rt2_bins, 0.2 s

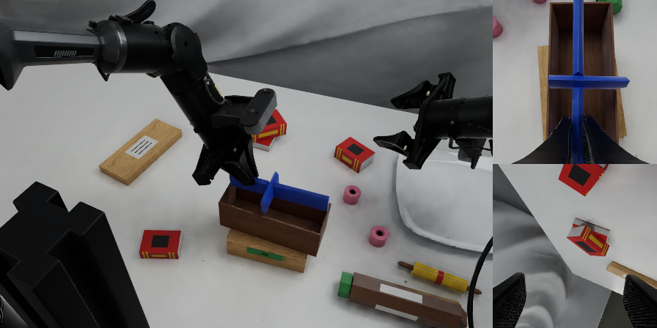R 483 -141 168, 40 71 -58, -90 17 -41, 71. L 313 53 146, -1 -49 -87, -100 6 -2, 8. Camera -100 -86 616, 66 23 -72, 32 -95 0

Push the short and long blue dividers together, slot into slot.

0 128 128 128 128 128 128 74 126 131 127 128 128 128 255
